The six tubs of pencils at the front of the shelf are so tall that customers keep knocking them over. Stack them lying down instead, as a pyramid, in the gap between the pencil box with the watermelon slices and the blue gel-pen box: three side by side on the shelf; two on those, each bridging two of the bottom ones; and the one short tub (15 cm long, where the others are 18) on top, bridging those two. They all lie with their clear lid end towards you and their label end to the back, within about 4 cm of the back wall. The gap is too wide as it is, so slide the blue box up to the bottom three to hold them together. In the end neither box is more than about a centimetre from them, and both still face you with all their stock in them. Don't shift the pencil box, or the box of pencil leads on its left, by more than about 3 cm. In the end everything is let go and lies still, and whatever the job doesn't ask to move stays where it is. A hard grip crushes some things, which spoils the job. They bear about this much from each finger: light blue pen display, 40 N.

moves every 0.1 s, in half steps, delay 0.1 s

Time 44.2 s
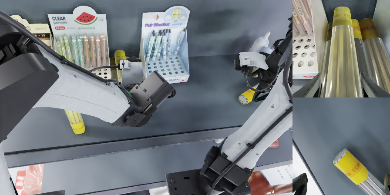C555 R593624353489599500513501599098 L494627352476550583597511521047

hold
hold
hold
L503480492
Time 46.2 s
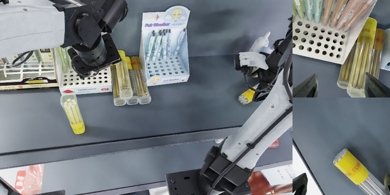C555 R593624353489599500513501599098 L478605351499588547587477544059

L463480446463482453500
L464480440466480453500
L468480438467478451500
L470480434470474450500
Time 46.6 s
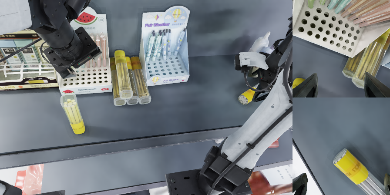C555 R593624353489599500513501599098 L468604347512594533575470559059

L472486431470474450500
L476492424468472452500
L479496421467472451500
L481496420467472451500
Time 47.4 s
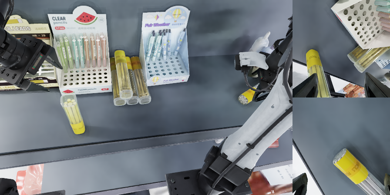C555 R593624353489599500513501599098 L452602333539590521536464586060

L504488425472470447500
L509486428472470447500
L510486431472470447500
L514484436474470446500
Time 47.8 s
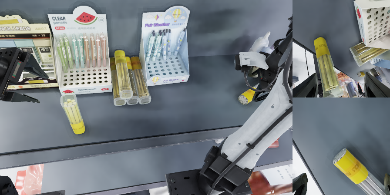C555 R593624353489599500513501599098 L447603326552583519513470594060

L517484438474470446500
L521482443475470445500
L523480448477470446500
L527480456475468445500
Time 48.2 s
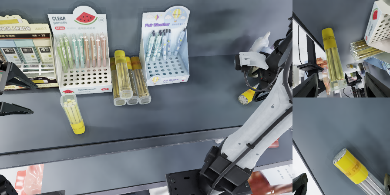C555 R593624353489599500513501599098 L444604319564574521491480598060

L530480462475468445500
L537484474478472449500
L541488483479476454500
L541486490484482462500
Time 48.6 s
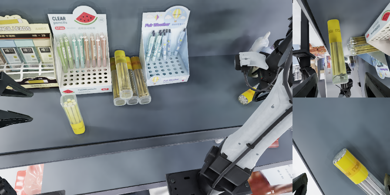C555 R593624353489599500513501599098 L444605315572564525476490597060

L538486495487484468500
L535488501491488476500
L535490501492490479500
L534490502495492481500
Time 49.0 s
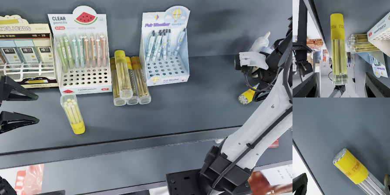C555 R593624353489599500513501599098 L447606315576560526471496596060

L529488499496492483500
L524484499496492483500
L521482497496494483500
L520480494496494483500
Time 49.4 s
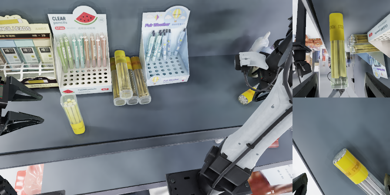C555 R593624353489599500513501599098 L448608316576560526470496595060

L521480492496494483500
L521480492494494482500
L520482491495496485500
L514486492493498489500
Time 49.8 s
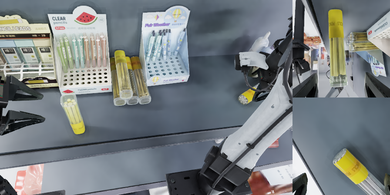C555 R593624353489599500513501599098 L449607316577557528468497595060

L510492492495498492500
L506496494
L502498497
hold
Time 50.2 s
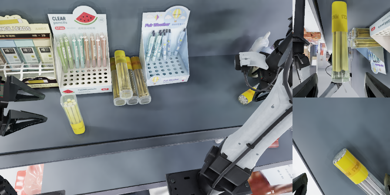C555 R593624353489599500513501599098 L451605315579554527467500594060

hold
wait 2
R515506509
R529510518500504500500
R547526531500506500500
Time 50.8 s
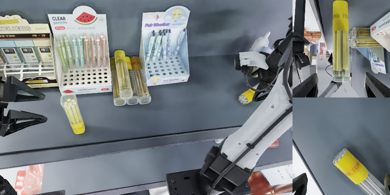C555 R594624353489599501514501599098 L451605315580554527467501594060

R563542539499508502500
R551564532496506502500
R535576524
R517568515
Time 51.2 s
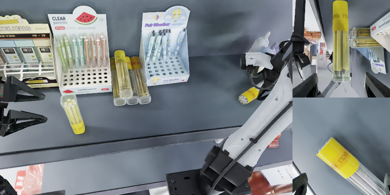C555 R601629358489599501518501598098 L451605315580554527467501594060

R510558511500500500500
R505550503
R502546501
R500538500496508502466
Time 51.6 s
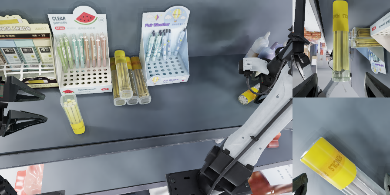C555 R603635359490599502518500598098 L451605315580554527467501594060

R498532499496514502466
R496526500496528502483
R494524499495538504500
R492522497495548504500
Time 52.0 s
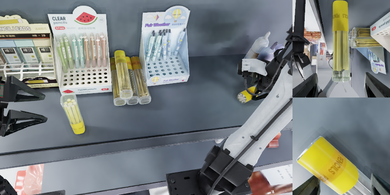C555 R603637359491600503525499597065 L451605315580554527467501594060

R492518497495554504500
R492516497498558503500
R491512499498560503500
R492506502499560502500
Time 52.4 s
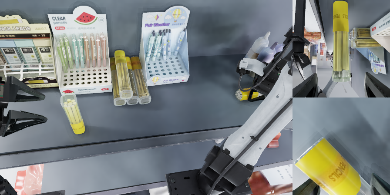C555 R602639359490599503548502588064 L451605315580554527467501594060

R494502506500558500500
R493502507500558500500
R493502507500558500500
R494504506500558500500
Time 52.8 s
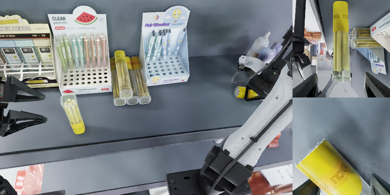C555 R601639359492600505570502571064 L451605315579554527467501594060

R494504506500558500500
R494504506500556500500
R496504507500554500500
R497502505501546498500
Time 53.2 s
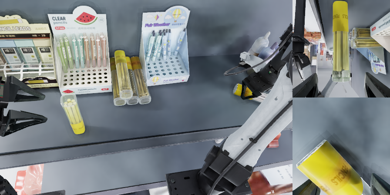C555 R600639359493600507587503550064 L451605315579554527467501594060

R500502504501536498500
R501498506501518498500
R503496507503502499500
R504488505506484501500
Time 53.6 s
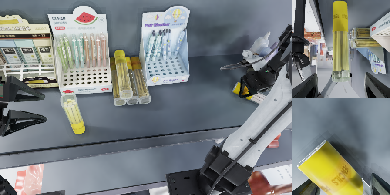C555 R599639359494599508593503536064 L451605315579554527467501594060

R504482505510472504500
R505476503513460506500
R511472502515454507500
R515468502516450508500
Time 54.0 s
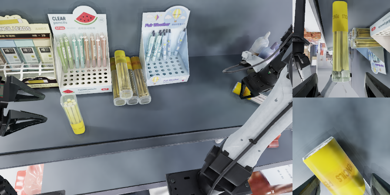C555 R599639358490599509588504547064 L451605315579554527467501594060

R517466503518448509500
R518468497517446511500
R517472492514444511500
R517480487511450512500
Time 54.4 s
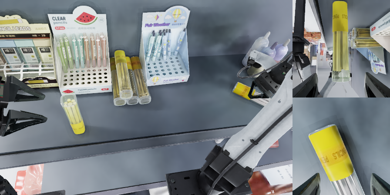C555 R603633357485598514576502565064 L451605315579554527467501594060

R514492485507458511500
R508504484504466512500
R504508486503472511500
R504510490501478510500
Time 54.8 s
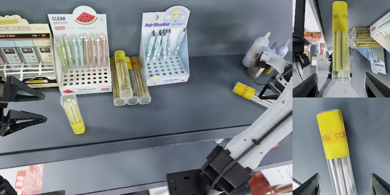C555 R607630355481597516563500578064 L451605315579554527467501594060

R507508493501482510500
R507510493501486510500
R508510491499488509500
R504510493499490509500
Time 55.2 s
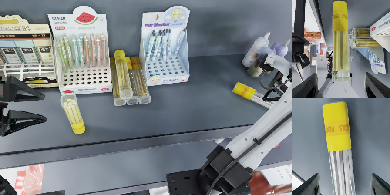C555 R609630353478596516557500582064 L451605315579554527467501594060

R499510497500494507500
R496512500499496506500
R494512501497496508500
R494512501497496508500
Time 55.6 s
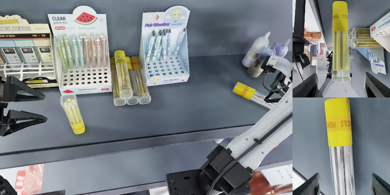C555 R610630353478596516555499583064 L451605315579554527467501594060

R494512501497498508500
R496510500499498506500
R497504501
hold
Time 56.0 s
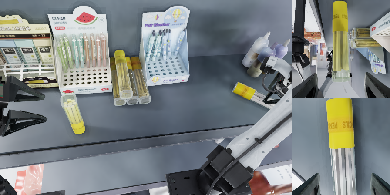C555 R609631353475596514554502584064 L451605315579554527467501594060

hold
hold
hold
hold
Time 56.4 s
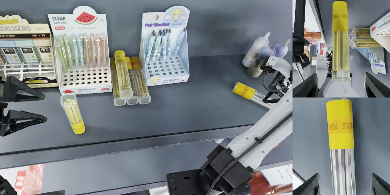C555 R609631353474595515554502584064 L451605315579554527467501594060

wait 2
R504516498500496500500
R508532495498490499500
R507544497498490499500
R504548500499492497500
R502542501500496496500
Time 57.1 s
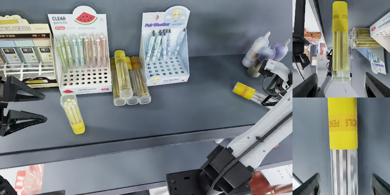C555 R610635352472595513551504586064 L451605315579554527467501594060

R499536502
R500526500
R502518501
R501514498
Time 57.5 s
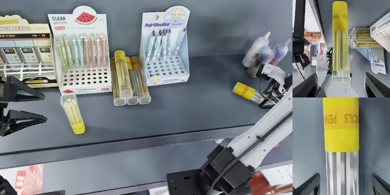C555 R610639353472595513551503586064 L451605315579554527467501594060

R499512497
R498512496
R498512496
R498510496
